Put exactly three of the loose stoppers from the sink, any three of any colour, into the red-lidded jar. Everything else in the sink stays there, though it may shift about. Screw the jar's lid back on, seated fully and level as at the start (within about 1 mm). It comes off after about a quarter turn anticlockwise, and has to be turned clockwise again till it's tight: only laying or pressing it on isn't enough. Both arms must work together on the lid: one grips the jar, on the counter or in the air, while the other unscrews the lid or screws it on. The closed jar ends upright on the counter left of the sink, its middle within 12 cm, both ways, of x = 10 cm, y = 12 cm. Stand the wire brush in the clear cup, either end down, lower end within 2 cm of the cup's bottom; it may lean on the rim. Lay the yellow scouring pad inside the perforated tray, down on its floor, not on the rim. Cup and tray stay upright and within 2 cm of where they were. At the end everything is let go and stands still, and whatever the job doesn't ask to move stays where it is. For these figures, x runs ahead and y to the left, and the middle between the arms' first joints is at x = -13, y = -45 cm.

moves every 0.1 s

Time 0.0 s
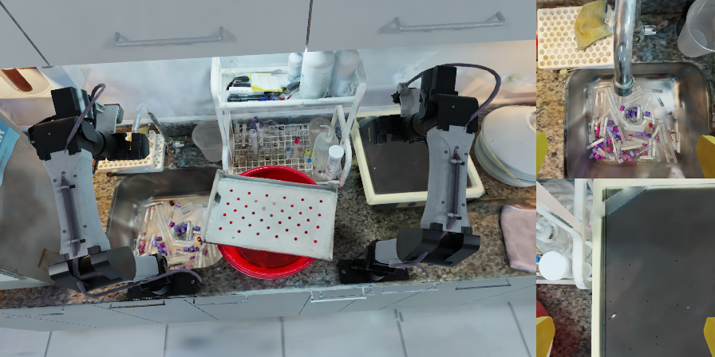C561 R577666374493589546600504506094 L402667365499587550600500501094

L490503504501495496493
L480506508501490492493
L460516517503481484500
L447525525506476477500
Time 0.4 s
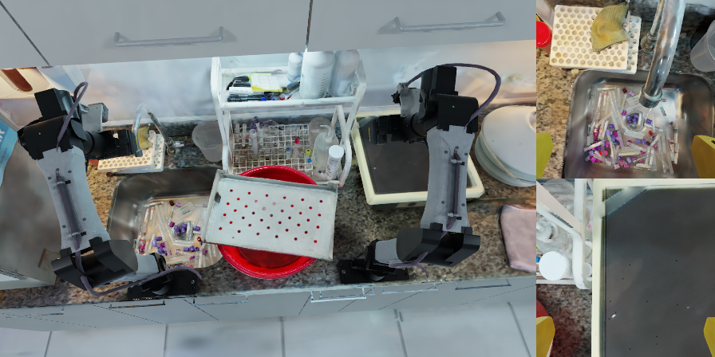C561 R577666374493589546600504506094 L391669367497585552598493517088

L443539531509480474500
L448547534512487474500
L467555540515502480500
L482559544518513486500
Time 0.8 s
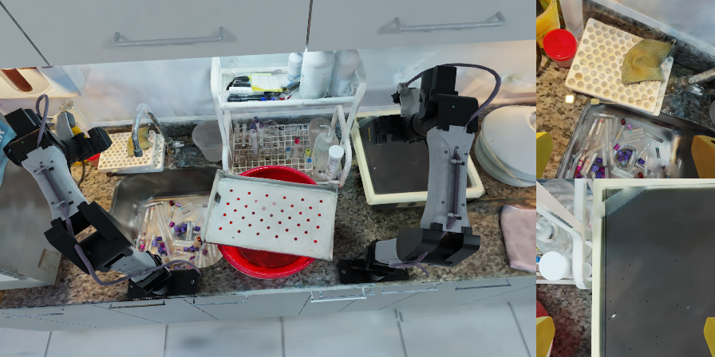C561 R577666374493589546600504506094 L369686380502577564592473530088

L500555546520524494500
L510549545521531501500
L517539539522533507500
L523532534522533511500
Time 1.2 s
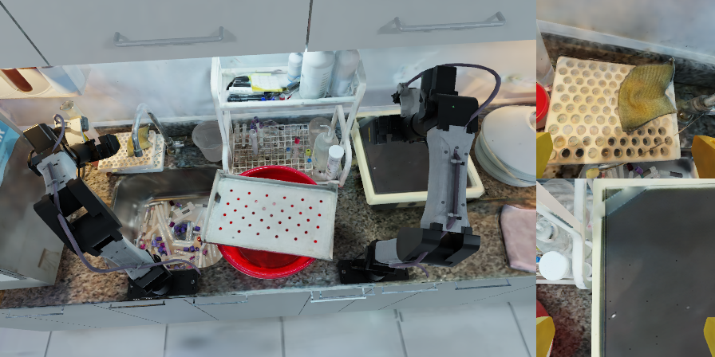C561 R577666374493589546600504506094 L366702395515561578597475500088

L529532535520533513500
L536535540518535514500
L539539546502528508500
L538539550488519504500
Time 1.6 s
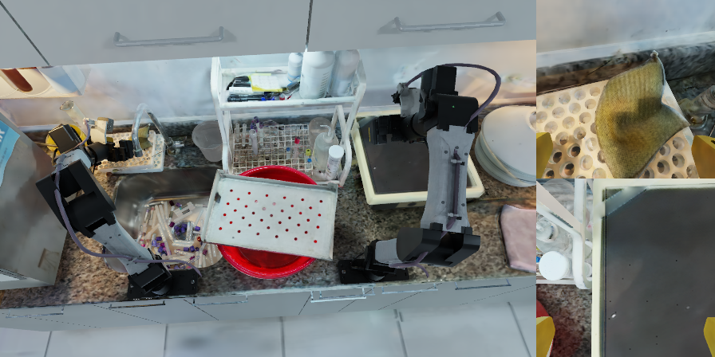C561 R577666374493589546600504506094 L375717409533558574594485470088

L526518544487509504500
L513502532490502505500
L503496518492498504500
L499497513494497503500
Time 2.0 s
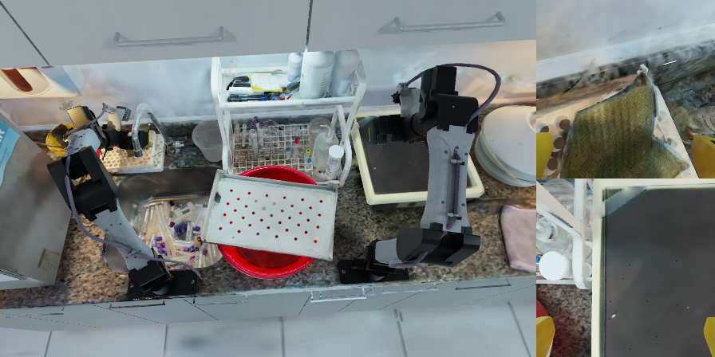C561 R577666374493589546600504506094 L380720417535569564593483468088

L500500509497498501500
L502501507
L502500505
L503498506
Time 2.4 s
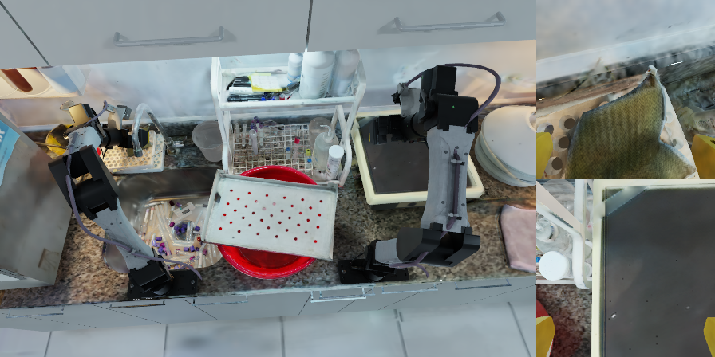C561 R577666374493589546600504506094 L380721418533571562594483470088

L503497506
L503497506
L503498504
L503499502
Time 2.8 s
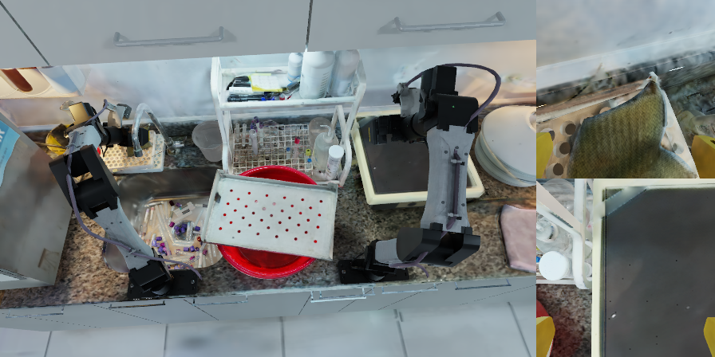C561 R577666374493589546600504506094 L380721419533571563594483470088

L502499501
L502499501
L502499500
hold
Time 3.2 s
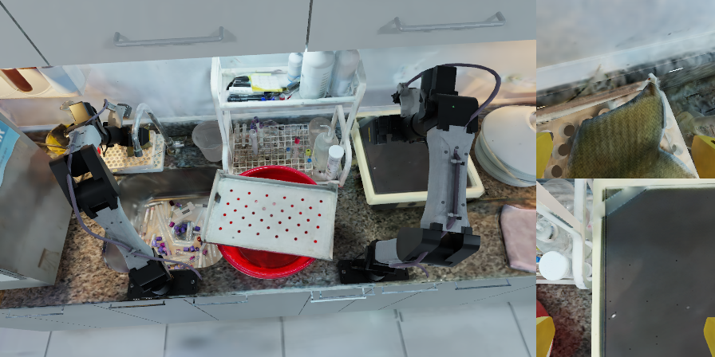C561 R577666374493589546600504506094 L380720419533570563594483469088

hold
hold
hold
hold
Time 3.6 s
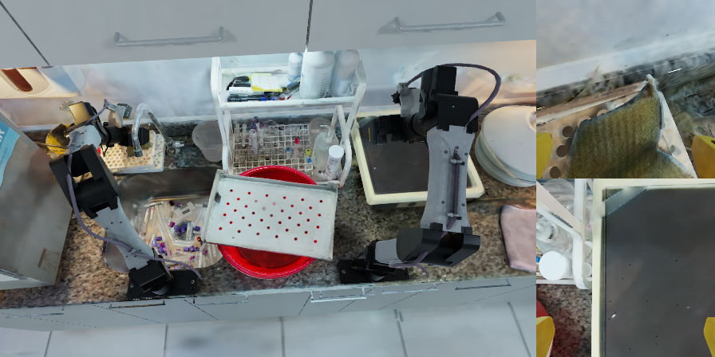C561 R577666374493589546600504506094 L380720419534570563593483469088

L500507500500502501500
L501514500500503501500
L501518501499503501500
L501520501
L501514501
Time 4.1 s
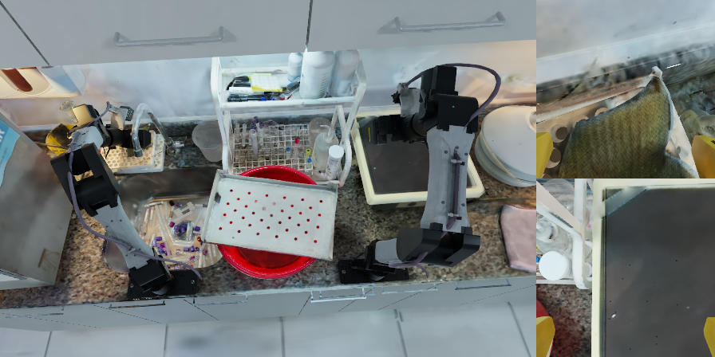C561 R577666374493589546600504506094 L381725420535571561593482468088

L501508500
L501505498
L501505498
L501505498
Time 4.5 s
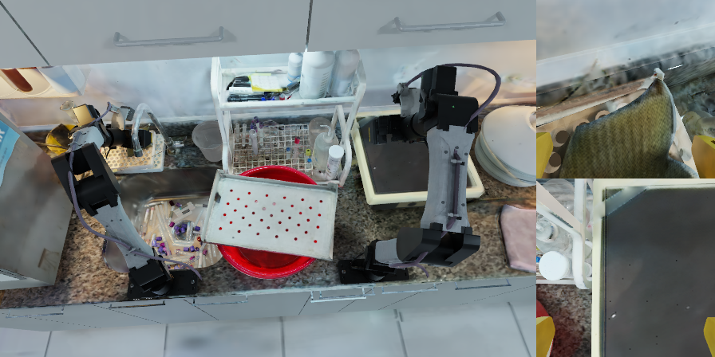C561 R577666374493589546600504506094 L381725420535570562593483467088

L501506497
L501506497
L500504498
L500502499
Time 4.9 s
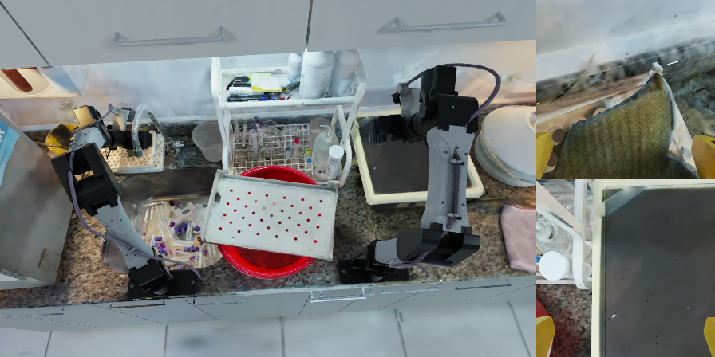C561 R577666374493589546600504506094 L381726420535571561593483466088

hold
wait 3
L499501501500500500495
L499501502500500500495
L499501502500500500494
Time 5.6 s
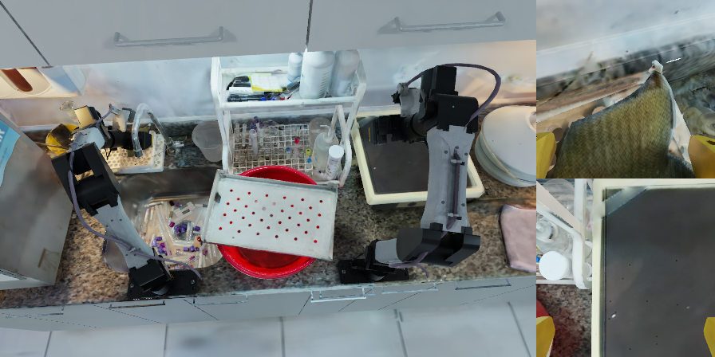C561 R577666374493589546600504506094 L381726420535571561593483466084

L499500502500500500494
L499499502501500500494
L499498502501500500494
L499498502501500500494
